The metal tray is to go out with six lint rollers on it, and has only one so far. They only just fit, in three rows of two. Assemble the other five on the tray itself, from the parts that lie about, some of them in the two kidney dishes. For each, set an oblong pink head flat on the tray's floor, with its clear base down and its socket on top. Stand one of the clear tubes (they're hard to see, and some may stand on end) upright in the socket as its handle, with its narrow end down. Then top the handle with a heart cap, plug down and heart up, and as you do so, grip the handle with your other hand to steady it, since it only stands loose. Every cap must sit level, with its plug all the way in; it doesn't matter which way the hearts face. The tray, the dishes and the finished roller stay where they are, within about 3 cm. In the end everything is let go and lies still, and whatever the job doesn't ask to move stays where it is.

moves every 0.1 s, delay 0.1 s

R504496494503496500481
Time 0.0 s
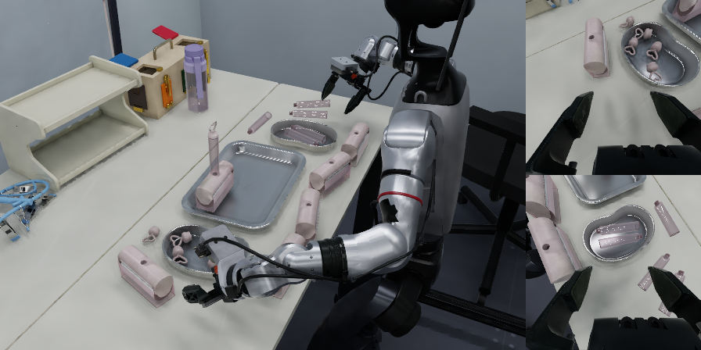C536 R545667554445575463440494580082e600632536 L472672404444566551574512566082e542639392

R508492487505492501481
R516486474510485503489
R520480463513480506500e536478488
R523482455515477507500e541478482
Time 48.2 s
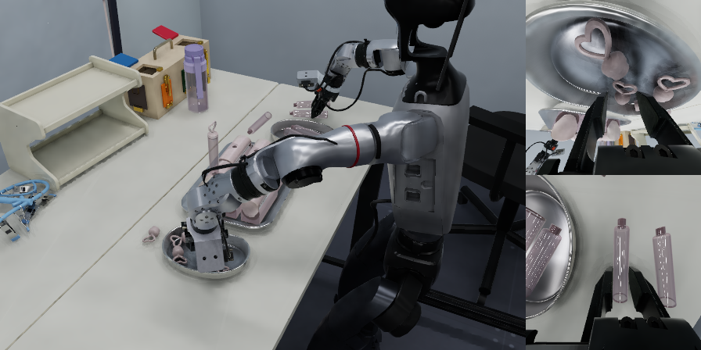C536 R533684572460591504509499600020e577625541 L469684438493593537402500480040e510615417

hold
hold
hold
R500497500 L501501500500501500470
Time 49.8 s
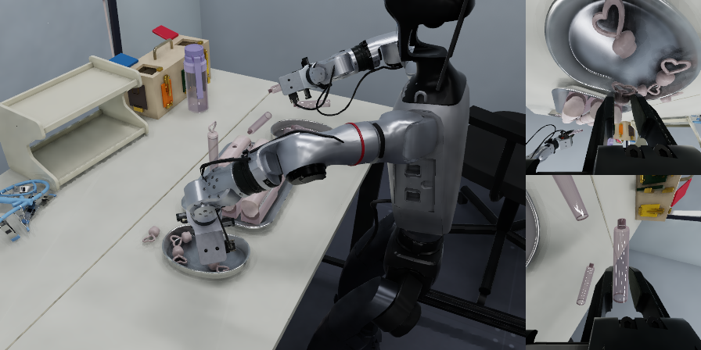C536 R515660576447548570465413534020e575620541 L472676442499587550402510481021e511612415

R458462471546466502490 L513462544540498486490
R459467462543464502490 L512460542541496486490
R459471455541463501490 L511457541541495486490
R463475451539462501490 L510457537541493485490
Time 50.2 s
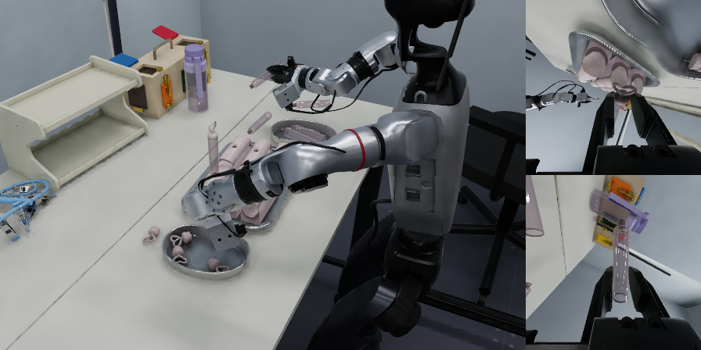C536 R500648566419512558466411471020e571620540 L478665456511556582408536488021e512616413

R466479448538462500490e493499498 L509456534542493484490
R471486444536460498490e494498498 L507456529542491483490
R473488441535459497490 L505454527542490483490
R479494441533460495490 L504456524541489480490
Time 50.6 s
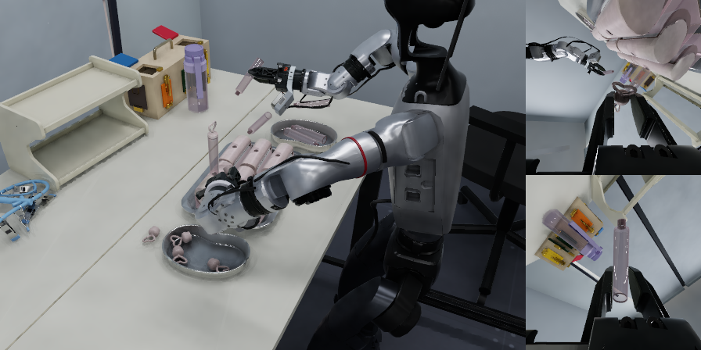C536 R488641549401495516491435425020e568619540 L482654466509512599419559500021e513620411

R484500443532461493490 L502458520541488479490
R490508446531461490490 L500461517541488476490
R492510449530461489490 L499464514540487475490
R497514456529463487490 L497469511539487471490
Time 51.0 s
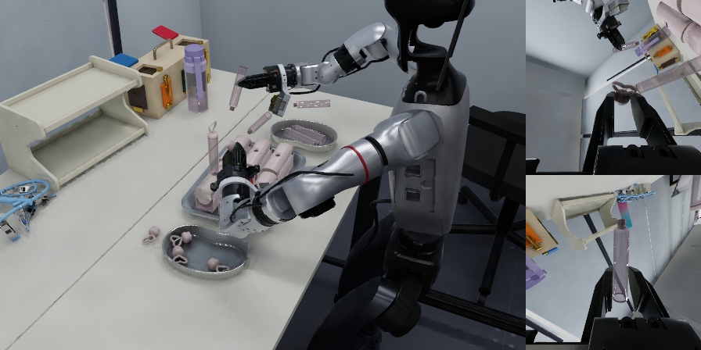C536 R482639528406506467529466411020e563614538 L483643473491468594437575519021e515626410

R500516461529465485490 L496473508538486468490e508526500
R503517470528469484490 L494481506535486464490e510528500
R504520476527472483490 L494481505534486462490
R501521486521480486490 L495488506530487459490
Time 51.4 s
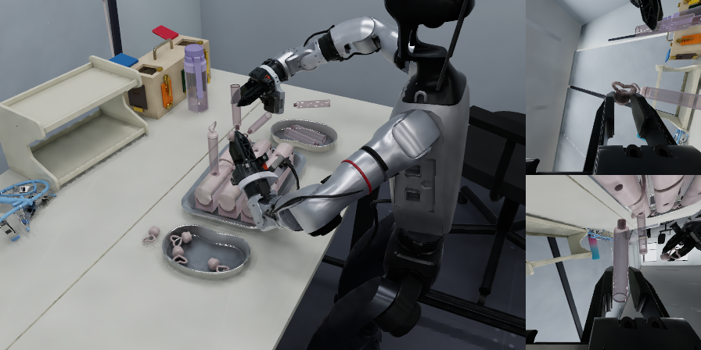C536 R482644513432537437563486423020e554610532 L482639476456445571465583543021e517635411

R497522490515486489490 L497497506526489456490
R494515500508494495490 L500505506522490455490
R494509503504498499490 L502509507519491454490
R496502505 L506512508516493454490
